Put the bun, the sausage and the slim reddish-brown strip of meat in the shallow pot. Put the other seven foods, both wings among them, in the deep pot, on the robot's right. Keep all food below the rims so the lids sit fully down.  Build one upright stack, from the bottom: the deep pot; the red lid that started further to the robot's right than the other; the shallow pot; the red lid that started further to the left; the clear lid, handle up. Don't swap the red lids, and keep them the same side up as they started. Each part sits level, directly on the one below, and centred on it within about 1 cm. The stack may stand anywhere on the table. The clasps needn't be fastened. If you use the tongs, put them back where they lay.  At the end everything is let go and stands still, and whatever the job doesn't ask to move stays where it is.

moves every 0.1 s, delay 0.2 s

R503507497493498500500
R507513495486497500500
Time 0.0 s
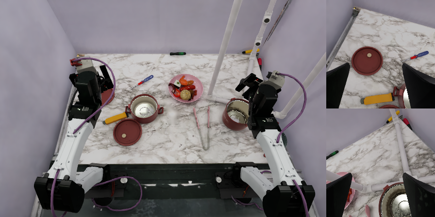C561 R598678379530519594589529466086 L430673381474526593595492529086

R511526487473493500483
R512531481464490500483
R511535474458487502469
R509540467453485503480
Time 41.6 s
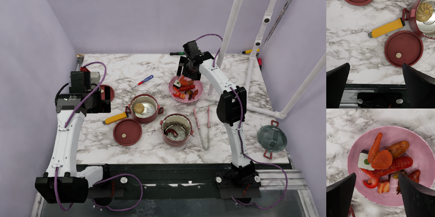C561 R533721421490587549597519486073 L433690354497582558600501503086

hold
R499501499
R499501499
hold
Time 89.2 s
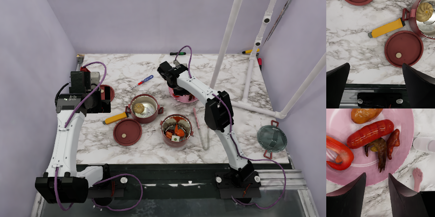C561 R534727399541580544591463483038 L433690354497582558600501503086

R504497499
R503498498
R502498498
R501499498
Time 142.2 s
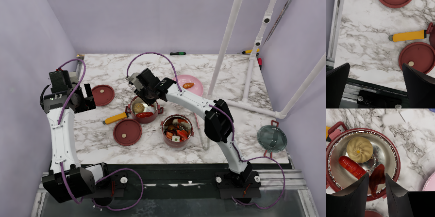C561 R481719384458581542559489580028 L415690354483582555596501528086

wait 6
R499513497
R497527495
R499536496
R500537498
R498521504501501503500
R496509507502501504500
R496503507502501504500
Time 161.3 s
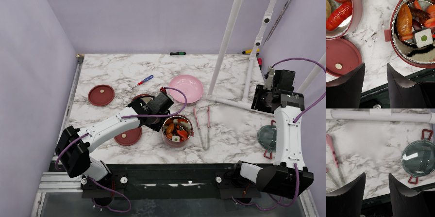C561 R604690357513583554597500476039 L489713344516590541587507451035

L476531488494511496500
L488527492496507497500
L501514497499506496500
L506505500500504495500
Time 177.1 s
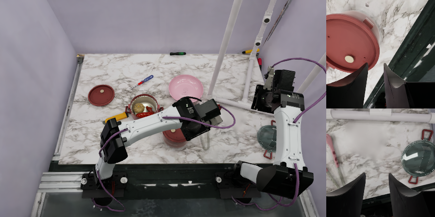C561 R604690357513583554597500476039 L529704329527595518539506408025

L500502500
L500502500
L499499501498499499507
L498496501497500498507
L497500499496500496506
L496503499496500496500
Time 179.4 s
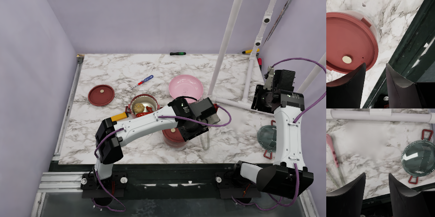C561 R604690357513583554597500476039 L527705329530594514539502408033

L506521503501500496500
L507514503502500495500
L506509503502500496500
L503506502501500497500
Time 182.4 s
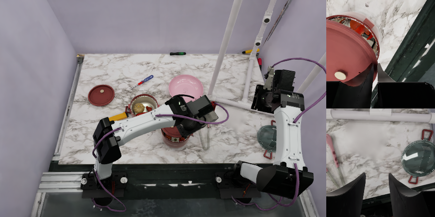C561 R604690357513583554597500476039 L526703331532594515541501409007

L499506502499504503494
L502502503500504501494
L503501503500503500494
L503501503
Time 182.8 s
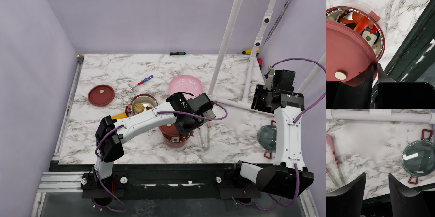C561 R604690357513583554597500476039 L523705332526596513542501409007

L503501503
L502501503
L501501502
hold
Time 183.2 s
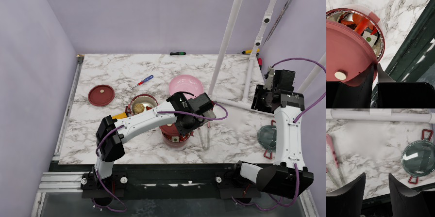C561 R604690357513583554597500476039 L523705332526596512540501408007

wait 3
L504505495502500501494
L509511490503500501494
L513517486504500502494
L516523484505500502494
L512526489504499502494
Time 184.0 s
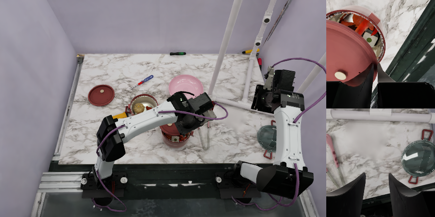C561 R604690357513583554597500476039 L524705332526596512539501408007

L506526496503498501494
L501522501502497501494
L499519501502497501494
L499513501502497500494
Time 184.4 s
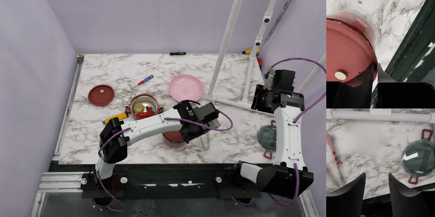C561 R604690357513583554597500476039 L528710328525596513536503407007

L499510501502497500494
L499507501502497500494
L499505501502497500494
L498505501502498501494
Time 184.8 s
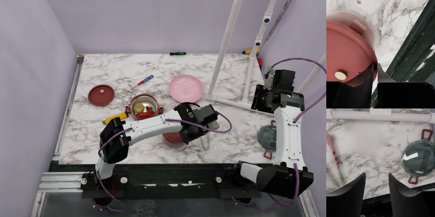C561 R604690357513583554597500476039 L528714328525596513537503407007

L498505501
L498504500
L499502500
hold
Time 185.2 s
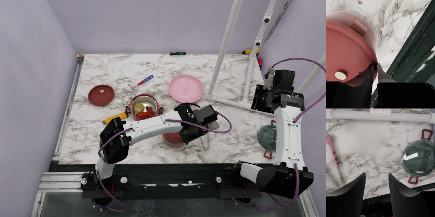C561 R604690357513583554597500476039 L527715328524596514538504408007

hold
hold
hold
L498499503
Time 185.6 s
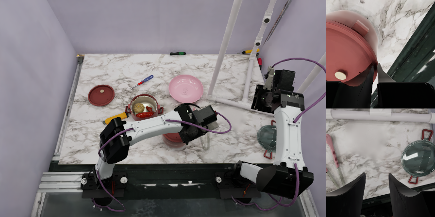C561 R604690357513583554597500476039 L527716329523596516539505408007

L497499506501499500494
L497500505
L498500503502501500494
L500500501
L502500500503501500494
L503501501504501500494
L502504501505501500494
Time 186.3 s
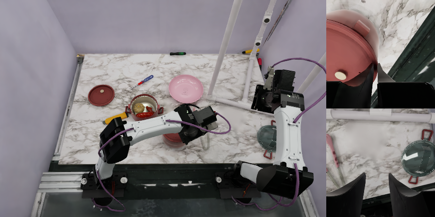C561 R604690357513583554597500476039 L527717329522596517540506408007

L500507500504501501494
L499508499503500502494
L499506499
L499506499
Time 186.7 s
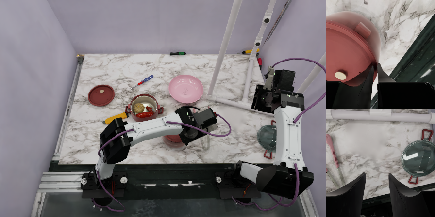C561 R604690357513583554597500476039 L527718330522595520539510409007

L499506499
L499506499
L499506499
L499506499
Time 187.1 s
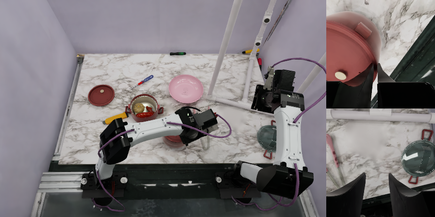C561 R604690357513583554597500476039 L527718329522595521539511409007

L499506499
L499506499
L499506499
L499506499
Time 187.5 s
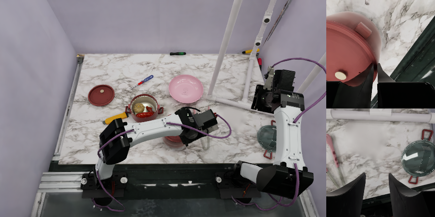C561 R604690357513583554597500476039 L527718329522595522540512409007

L499506499
L499506499
L499506500
L497505501
L496504502
L496504502
L496504501
L496504500
L495505500
L495506499
L495506499
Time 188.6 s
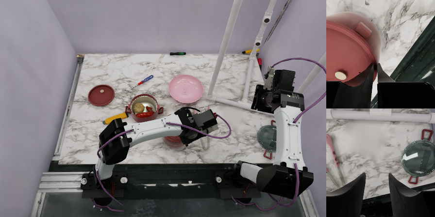C561 R604690357513583554597500476039 L527718329522595522540512409007

L495506499
L495506499
L495506499
L495506499
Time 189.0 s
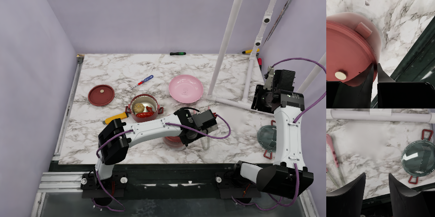C561 R604690357513583554597500476039 L527718329523595523540512409007

L495507499
L495506499
L495506499
L495507499499501503494
L495506499499501503494
L495506499499501503494
L495506499499501503494
L495506499499501503494
L495506499499501503494
L496506499498501503494
L495506499499501503494
L496504500499501502494
L496502500499501501494
L496500500499501500494
L496498500500501500494
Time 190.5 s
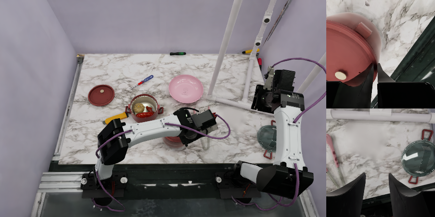C561 R604690357513583554597500476039 L527718329524594523540512409007

L497498500
L496498500
L496498500
L497498500
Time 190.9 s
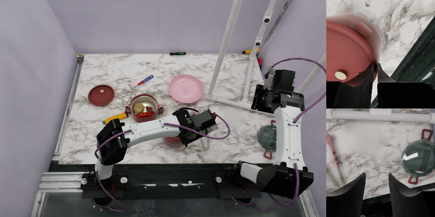C561 R604690357513583554597500476039 L527718329525594523540512409007

L496498500
L496498500
L497498500
L497498500
L497498499
L497498500
L497498499
L497498499
L497498499
L497498500
L498498500
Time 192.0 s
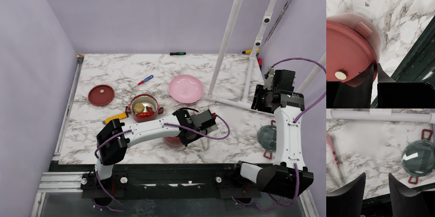C561 R604690357513583554597500476039 L527718329525594523539512409007

hold
hold
L501498501
L501498501
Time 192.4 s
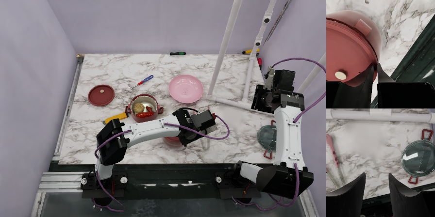C561 R604690357513583554597500476039 L526718329524595523539512409007

hold
L501498501
L501498501
L501498501
L501498500
L502498500
L502500500
L502502500500500500494
L502503500
L502505500499500501494
L502506500499500502494
L502508500
L502508500
L502508500
L502508500
L502508500
L502508500
L502508500
L502507500
L502507500
L502507500
L502507500
L502507500
L502507500
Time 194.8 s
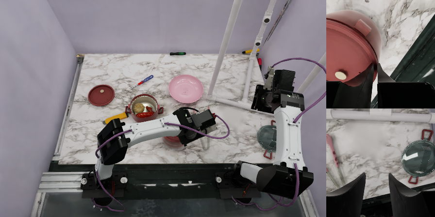C561 R604690357513583554597500476039 L526718329522595522539512409007

L502507500
L502507500
L502507500
L502507500
L503505500
L503503499
L504501499
L504499500
L504499500
L504499500
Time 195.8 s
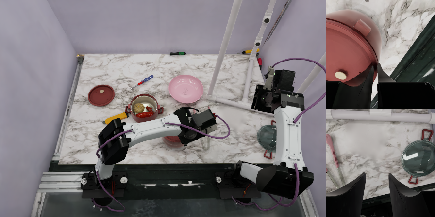C561 R604690357513583554597500476039 L526718329521595521538512408007

L503499500
L504499500
L503499500
L503499500
L503499500
L503499500
L503499500
L503499500
L503499500
L503499500
L503499500
L501500500500500500520
L499500501500500500520
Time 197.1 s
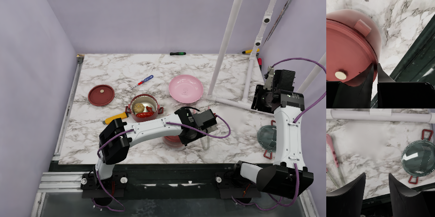C561 R604690357513583554597500476039 L526718329521596521538512408007

L497491499500500501518
L493480497499500503500
L491468496499500503500
L489461496499501504500
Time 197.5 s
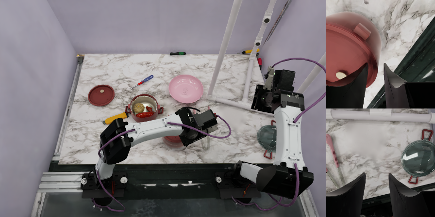C561 R604690357513583554597500476039 L527718330521595521539512409025

L489464496499501504500
L490469496499501503500
L489482496499501504500
L487491495498501505500
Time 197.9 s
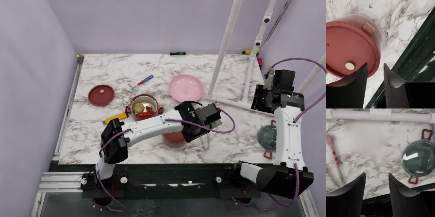C561 R604690357513583554597500476039 L529708330524594522539512409025

L486496495498501505500
L488496495499501505500
L490495496499501504500
L490494496499501503500
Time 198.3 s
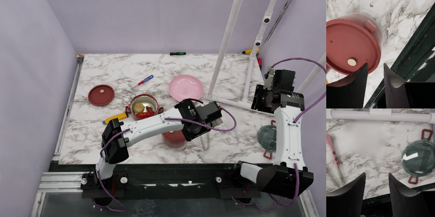C561 R604690357513583554597500476039 L528705330523595522539512409025

L492495497
L494497498
L496496499
L498496499
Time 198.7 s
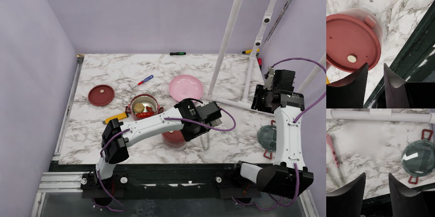C561 R604690357513583554597500476039 L527705330521596521539512409025

L500496500
L501496500
L501496500
L501496500
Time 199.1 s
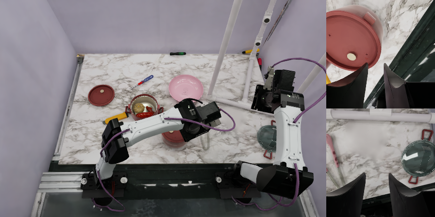C561 R604690357513583554597500476039 L526705329519596521539512408025

L501496500
L501496500
L501496500
L501497500
L501498501
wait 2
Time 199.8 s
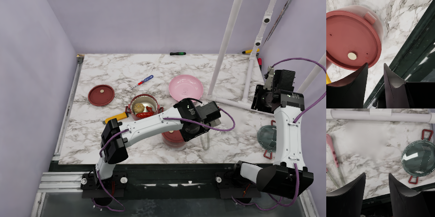C561 R604690357513583554597500476039 L526704329520596521538512408025

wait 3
L499491503500499500500
L496482506499498500500
L487482516498495499500
L475491526496493501500
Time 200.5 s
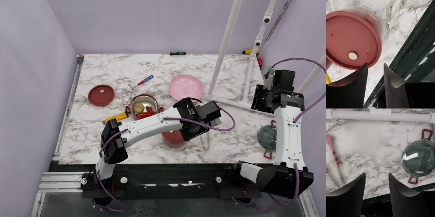C561 R604690357513583554597500476039 L526703329521595521538512408025

L459508541495489501507
L451514550495488499507
L445520553496487497508
L448522555497487494500
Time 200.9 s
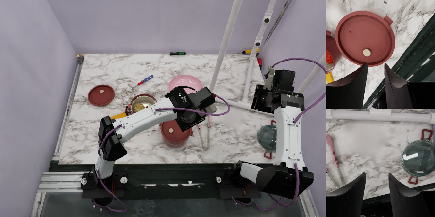C561 R604690357513583554597500476039 L521698339524594522547509412029

L453528554498487493500
L455532552499488493500
L462536543499490494500
L468538535500491495500
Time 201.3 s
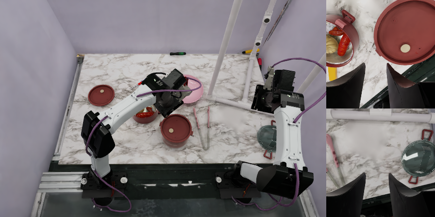C561 R604690357513583554597500476039 L504702354523594524560505420035

L480536518499495497500
L489534505498498499500
L497523499
L500515498
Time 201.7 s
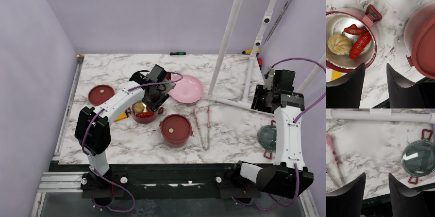C561 R604690357513583554597500476039 L490713366523594526570502429035

L500509499
L499509498
L498509496
L497509495
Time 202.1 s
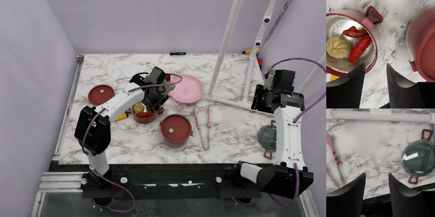C561 R604690357513583554597500476039 L490715367524594526570502429035

L497508496
L498505498
L499502500
hold
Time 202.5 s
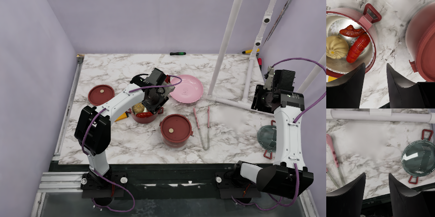C561 R604690357513583554597500476039 L490717366524594524570501429035

hold
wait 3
L499509502
L498519504
L499528506501499499500
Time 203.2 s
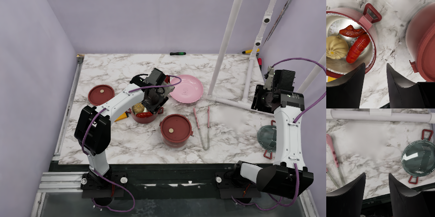C561 R604690357513583554597500476039 L490718366524594524570501429035

L501533508
L504530508
L507526507502501499500
L505523505500501500500
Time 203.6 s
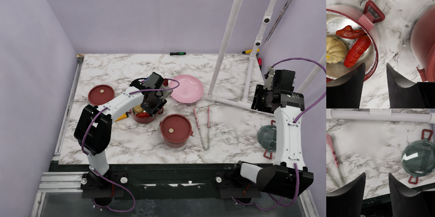C561 R604690357513583554597500476039 L488725366524594525571501429035

L503522501
L502518500
L502514499
L502511500
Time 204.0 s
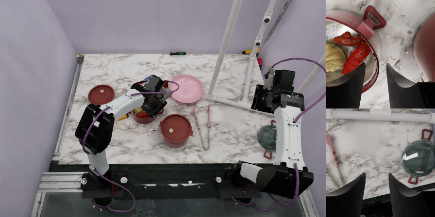C561 R604690357513583554597500476039 L489729367525593526571501429035

L502509500
L501510499498501502500
L501510499497501502500
L501509499498501502500
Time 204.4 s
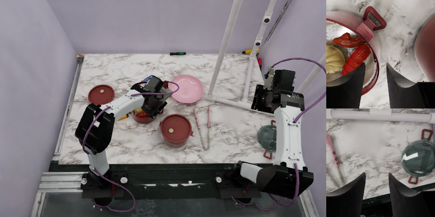C561 R604690357513583554597500476039 L489730367525593527571501429035

L501505499
L502499500
L502497500
L502497501
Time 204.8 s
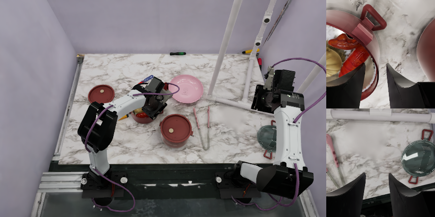C561 R604690357513583554597500476039 L489733367523594524570501429035

L501497501
L501497501
L501497501
L501497501
L501497501
L501497501
L501497501
L501497501500500500465
L501497501500500500465
L500498501500500500478
L499499500500499500492
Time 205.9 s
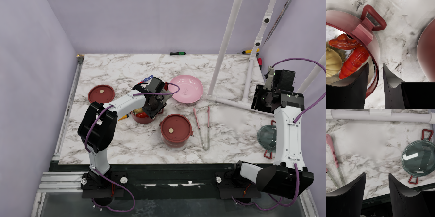C561 R604690357513583554597500476039 L489733367524594524570501429016

L499499501501499500492
L500499501501499500492
hold
hold
